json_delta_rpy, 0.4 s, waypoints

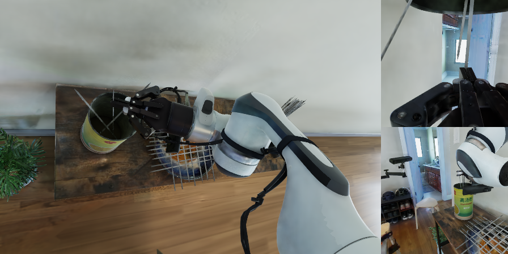R 613 89 296, 30 94 -17, -95 30 1, 3. Camera 447 197 769, 20 -51 -84, -12 -86 49

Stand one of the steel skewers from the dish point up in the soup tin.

{"arm": {"position": {"x": 0.9, "y": 1.2, "z": -2.1}, "rotation": {"roll": -0.1, "pitch": 0.0, "yaw": 0.1}, "grip": 0.00}}
